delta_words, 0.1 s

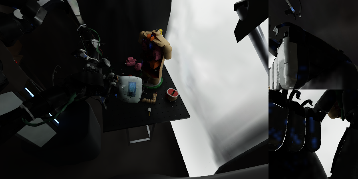R -30 419 400, 13 11 99, -97 -17 15, 12, tips 52 97 72, 53 60 76, 28 80 14, 41 79 -2, 54 79 -14. L -137 409 463, 90 -13 -41, -30 49 -82, 33, tips 39 -103 74, 39 -44 77, 23 -73 15, 37 -72 0, 52 -72 -12. Camera 630, -1 76 65, 100 2 0

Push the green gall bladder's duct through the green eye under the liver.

R left 6 up 10 away 7 tipaway 5 cw 1 tipleft 3 close 12t500500500 L right 14 up 23 away 10 tipnear 6 cw 1 tipright 3 close 2t500500500i500500500l500500500
